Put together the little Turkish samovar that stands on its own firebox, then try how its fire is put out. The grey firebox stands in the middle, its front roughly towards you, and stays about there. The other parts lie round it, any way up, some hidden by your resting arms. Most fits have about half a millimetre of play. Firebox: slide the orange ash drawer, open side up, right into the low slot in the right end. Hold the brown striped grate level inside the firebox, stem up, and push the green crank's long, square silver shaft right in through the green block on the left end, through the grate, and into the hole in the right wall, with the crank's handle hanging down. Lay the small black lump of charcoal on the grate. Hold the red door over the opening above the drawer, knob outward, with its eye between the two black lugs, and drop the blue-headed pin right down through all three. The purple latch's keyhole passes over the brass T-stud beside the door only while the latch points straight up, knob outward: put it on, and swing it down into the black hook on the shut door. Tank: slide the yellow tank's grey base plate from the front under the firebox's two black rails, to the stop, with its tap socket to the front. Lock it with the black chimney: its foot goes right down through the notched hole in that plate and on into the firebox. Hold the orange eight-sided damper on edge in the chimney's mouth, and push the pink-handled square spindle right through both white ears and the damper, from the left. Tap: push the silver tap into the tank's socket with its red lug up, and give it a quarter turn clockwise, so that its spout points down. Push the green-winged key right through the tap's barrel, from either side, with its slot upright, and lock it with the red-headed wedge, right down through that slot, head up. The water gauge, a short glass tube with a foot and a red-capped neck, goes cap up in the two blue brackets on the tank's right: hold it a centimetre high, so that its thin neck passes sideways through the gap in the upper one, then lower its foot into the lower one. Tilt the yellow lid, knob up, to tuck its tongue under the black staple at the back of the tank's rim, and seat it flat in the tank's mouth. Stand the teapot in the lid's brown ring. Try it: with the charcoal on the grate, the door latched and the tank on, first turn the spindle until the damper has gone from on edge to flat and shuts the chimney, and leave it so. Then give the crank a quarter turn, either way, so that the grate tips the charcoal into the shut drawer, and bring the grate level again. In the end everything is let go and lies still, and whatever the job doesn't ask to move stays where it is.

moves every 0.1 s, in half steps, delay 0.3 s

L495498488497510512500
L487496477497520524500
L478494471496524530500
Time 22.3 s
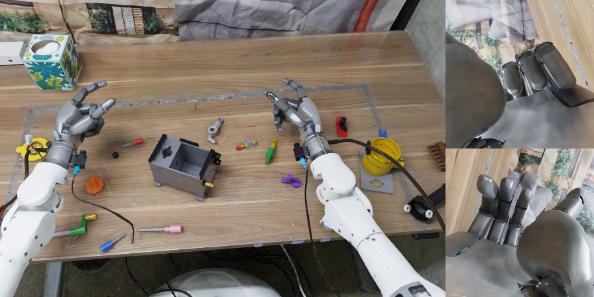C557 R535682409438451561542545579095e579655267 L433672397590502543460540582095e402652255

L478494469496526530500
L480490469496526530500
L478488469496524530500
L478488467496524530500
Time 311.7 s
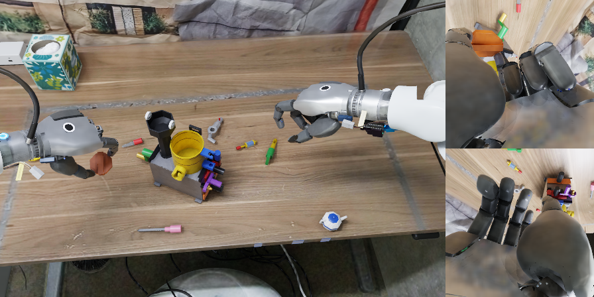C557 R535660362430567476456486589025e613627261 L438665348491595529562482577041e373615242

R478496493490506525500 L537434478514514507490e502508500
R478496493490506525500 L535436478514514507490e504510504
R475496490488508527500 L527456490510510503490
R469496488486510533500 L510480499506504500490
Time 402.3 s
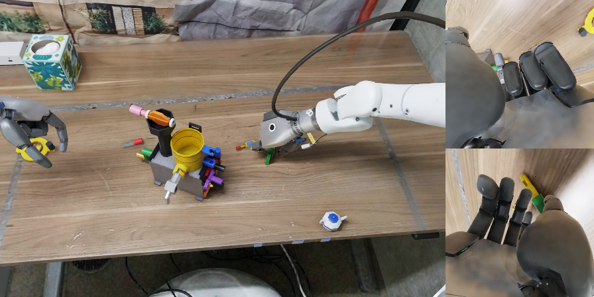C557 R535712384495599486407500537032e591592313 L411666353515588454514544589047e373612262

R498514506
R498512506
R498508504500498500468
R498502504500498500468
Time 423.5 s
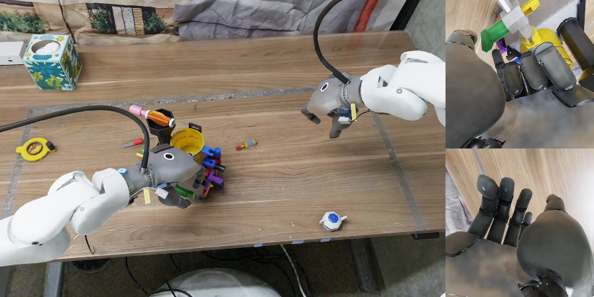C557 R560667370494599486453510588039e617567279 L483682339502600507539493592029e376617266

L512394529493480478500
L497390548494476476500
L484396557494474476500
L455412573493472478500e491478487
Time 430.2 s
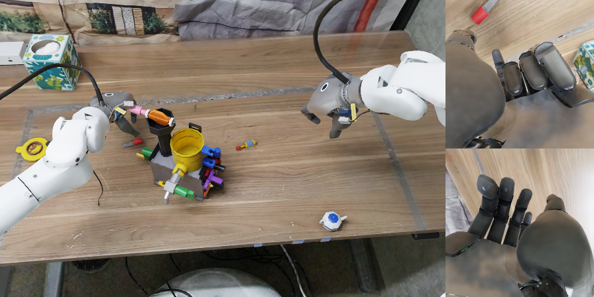C557 R560667370494599486453510588039e617567279 L442701398497600501469498595029e395633282

L509536479492502501500
L509536477492502501500
L510536475492502501500
L510536473492502499500
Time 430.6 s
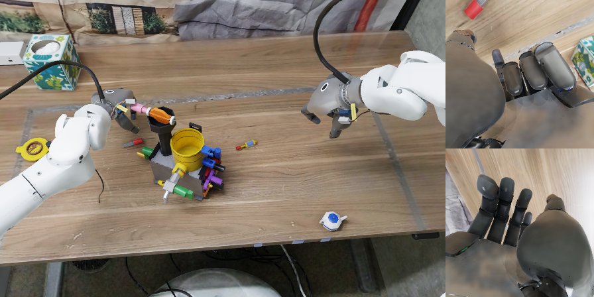C557 R560667370494599486453510588039e617567279 L442701400495600503469496595029e396633283

L510536473492504499500
L510536473492504499500
L510536473490502499500
L508536470490502499500
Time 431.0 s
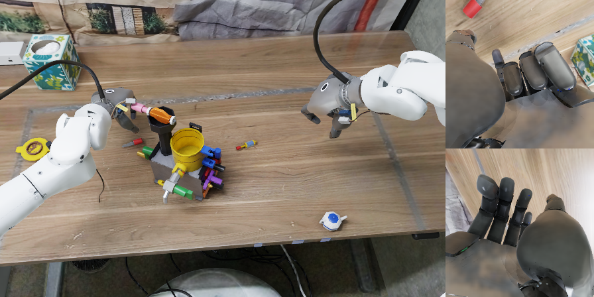C557 R560667370494599486453510588039e617567279 L442701400494600503469495595029e396633283

L510536473490502499500
L510536473492502499500
L508536472492502499500
L508536472492502499500
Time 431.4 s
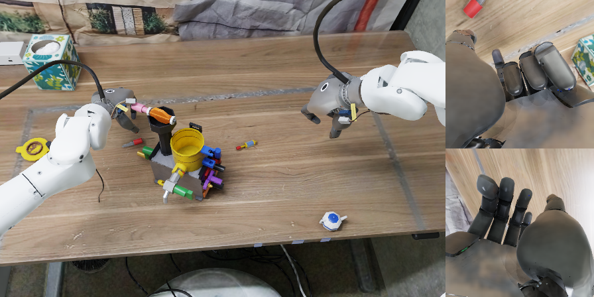C557 R560667370494599486453510588039e617567279 L442701400494600503469495595029e396633283

L510536473492502499500
L500500500500500500500
hold
L500504496
L500506496
L500506496
L503514490
L505520484496502500500
L507524480494502500500
L507528476492502499500
L508532474492502499500
L510534473492502499500
L510538469490502499500
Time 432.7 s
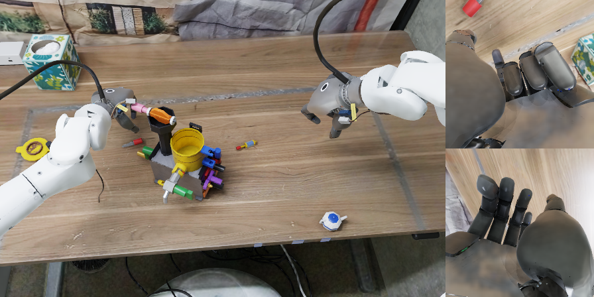C557 R560667370494599486453510588039e617567279 L442701400494600503469495595029e396633283

L512540469490502499500
L512540469490504499500
L512538469490504499500
L512538469490502499500
L512538469490502499500
L512538471490502499500
L512538471492504499500
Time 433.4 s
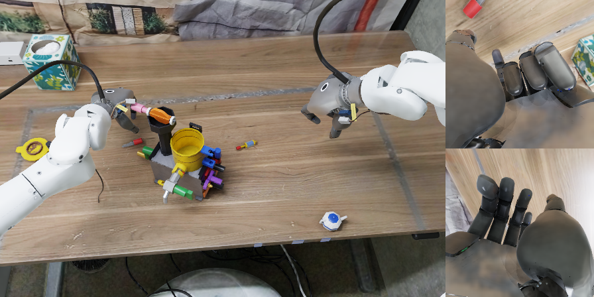C557 R560667370494599486453510588039e617567279 L441701400494600503469496595030e396633283

L512538471492504499500
L512538471490502499500
L512538469490502499500
L512538469490502499500
L512538469490504499500
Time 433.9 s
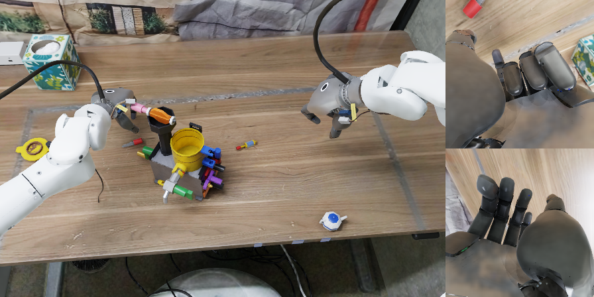C557 R560667370494599486453510588039e617567279 L441701400494600503469495595030e396633283

L512538471492504499500
L512538471492502499500
L500500500500500500500
hold
L502506496
L500506496
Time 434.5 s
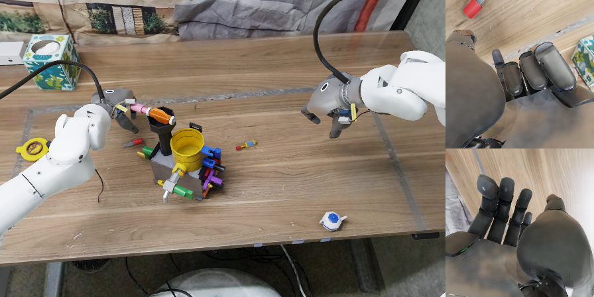C557 R560667370494599486453510588039e617567279 L441701400495600503469495595030e396633283

L500506496
L503514488
L505520484496500500500
L507524480494502500500
L507526478492502499500
L510530475492502499500
L510534473492502501500
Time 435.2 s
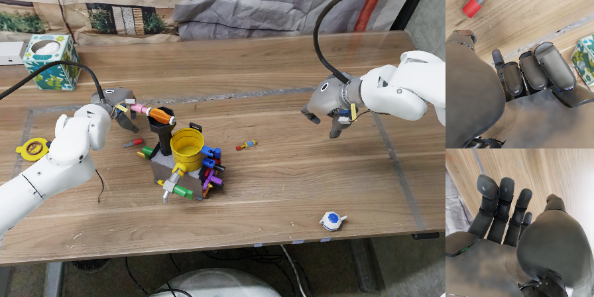C557 R560667370494599486453510588039e617567279 L441701400495600503469495595030e396633283

L512538471490502501500
L514538469490504499500
L514538471492504499500
L514536471492504499500
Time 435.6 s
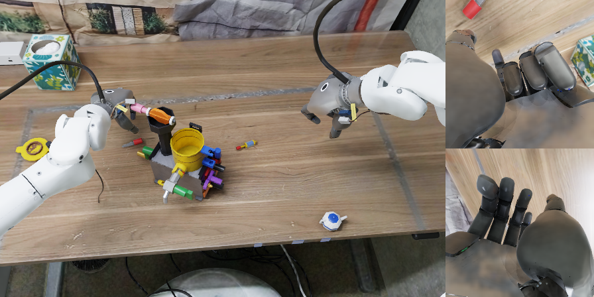C557 R560667370494599486453510588039e617567279 L441701400494600503469496595030e396633283

L514538471492504499500
L514538471492504499500
L512538471490504499500
L512538469490502499500
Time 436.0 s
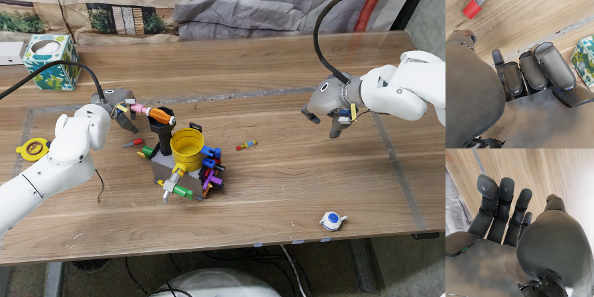C557 R560667370494599486453510588039e617567279 L441701400494600503469495595030e396633283

L512538469490502499500
L512536471492502499500
L512536471492504499500
L512536471492504499500
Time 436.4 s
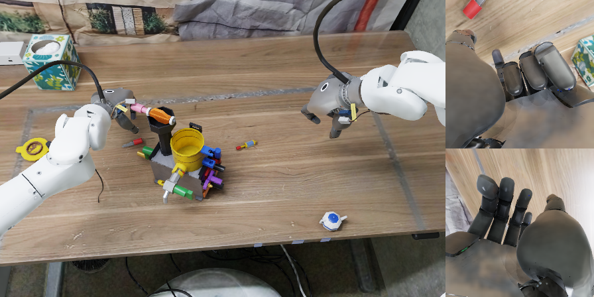C557 R560667370494599486453510588039e617567279 L441701400494600503469496595030e396633283

L512538471492504499500
L512538471492502499500
L512538469490502499500
L500500500500500500500
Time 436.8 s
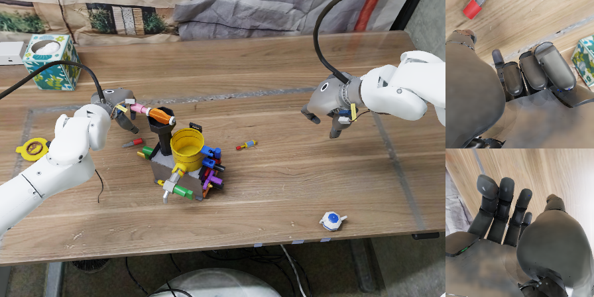C557 R560667370494599486453510588039e617567279 L441701400494600503469495595030e396633283

hold
L500498502
L500498502
hold
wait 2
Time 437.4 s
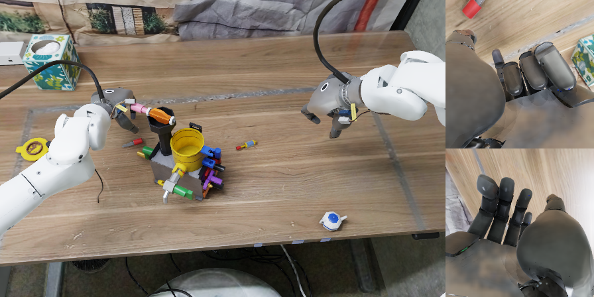C557 R560667370494599486453510588039e617567279 L441701400494600503469496595030e396633283

L502506494498500500500
L505512490
L507514488496502500500
L509518485
L509522481494502500500
L509526479494502500500
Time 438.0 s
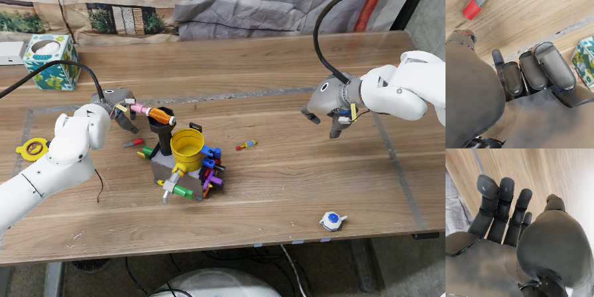C557 R560667370494599486453510588039e617567279 L441701400494600502469496595030e396633283

L511530477492502499500
L512530475492502499500
L511528477494502500500
L511528477494502500500
L511528477494502500500
L511528477494502500500
L511528477494504500500
L511528477494504500500
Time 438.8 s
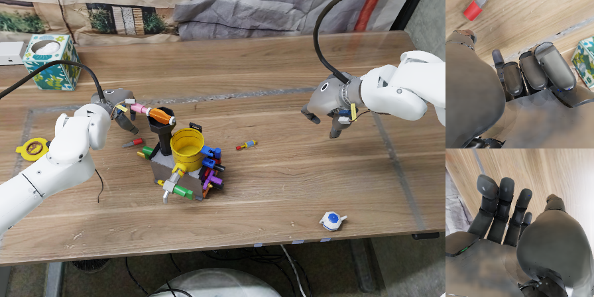C557 R560667370494599486453510588039e617567279 L441702400494600502469497595030e396633283

L511528477494502500500
L509530477492502499500
L511530477492502499500
L511528477494502500500
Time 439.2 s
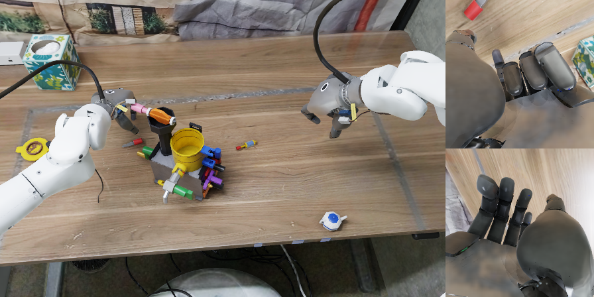C557 R560667370494599486453510588039e617567279 L441701400494600502469496595030e396633283

L511528477494502500500
L511528477494504500500
L511528477494504500500
L511528477494502500500
L509530477492502499500
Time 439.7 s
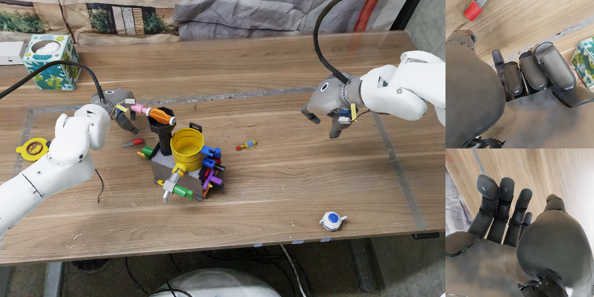C557 R560667370494599486453510588039e617567279 L441702400495600502469496595030e396633283

L509530477492502499500
L511528479494502500500
L511528479494504500500
L511528477494504500500
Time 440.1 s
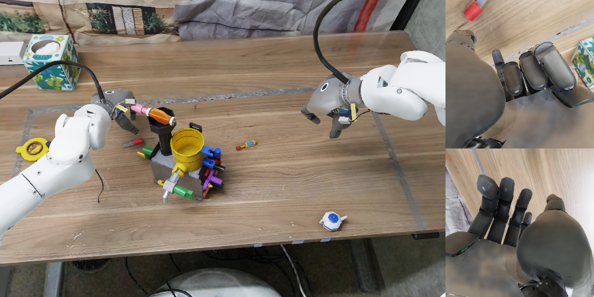C557 R560667370494599486453510588039e617567279 L441702400495600502469497595030e396633283

L511528477494502500500
L511528477492502499500
L511528477492502501500
L511528477494502500500
L511528479494504500500
L511528477494504500500
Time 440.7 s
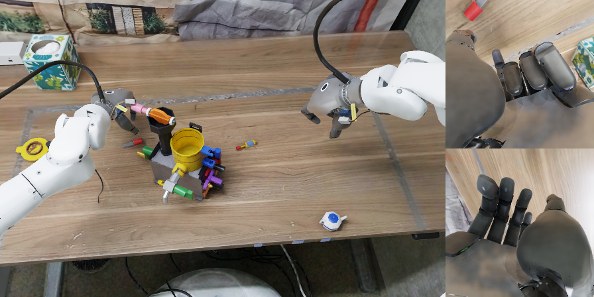C557 R560667370494599486453510588039e617567279 L441702400494600502469497595030e396633283

L509528477494502500500
L509528477494502500500
L509530477494502500500
L510546475492504499500
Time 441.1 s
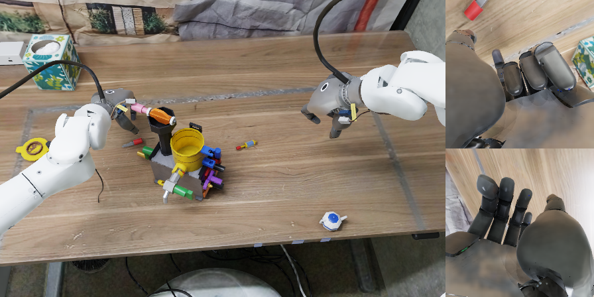C557 R560667370494599486453510588039e617567279 L441701400494600502469497595030e396633283

L510558475492504501500
L512566471492502501500
L512574465490502501500
L515578459488504499500
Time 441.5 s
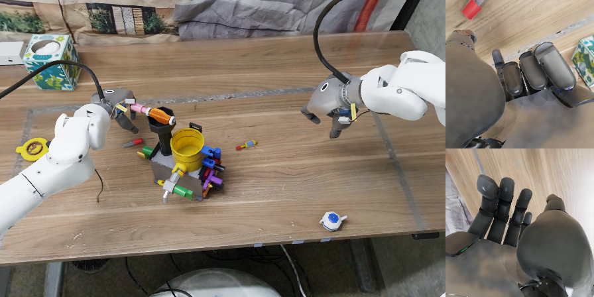C557 R560667370494599486453510588039e617567279 L441702401494600503470495595030e396633283

L515584455486504501500
L513590453486502501500
L513594453486502501500
L513598451486502501500
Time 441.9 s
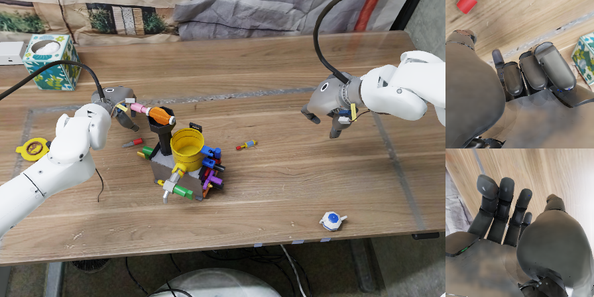C557 R560667370494599486453510588039e617567279 L441702402495600505470494595030e397634284

L513604451486502501500
L513604451486502501469
L513604451486502501469
L513604451486502501500
L513604451486502501500
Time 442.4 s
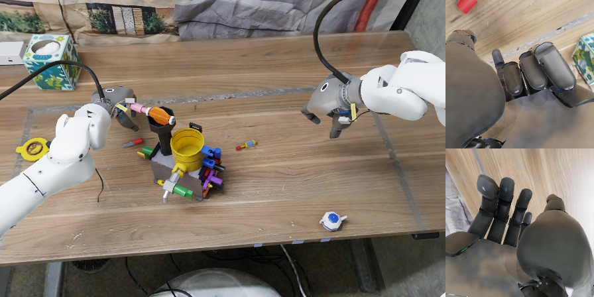C557 R560667370494599486453510588039e617567279 L441702402495600505470493595007e397634284

L513604451486502501500
L513604451486502501500
L513604451486502501500
L513604451486502503500
L513604451486502503500
L513604449484502501500
L515604449484504501500
L515604449484504501500
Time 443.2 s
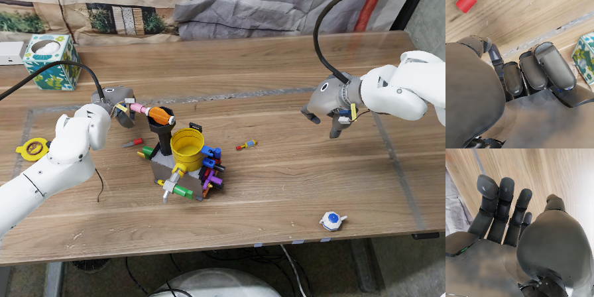C557 R560667370494599486453510588039e617567279 L441702403495600506469493595000e397634284

L513604451486502503500
L513604451486502503500
L513602451486502503500
L515602451486502501500
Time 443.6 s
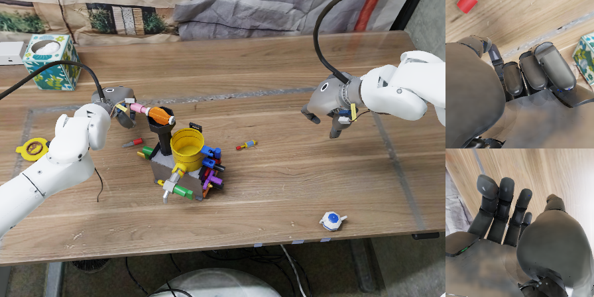C557 R560667370494599486453510588039e617567279 L441702402495600505470494595000e397634284

L513604451486502501500
L515604451486502501500
L515604451486502501500
L500500500500500500500
hold
L500508494
L500510494
L500510494
L500510494498500500530
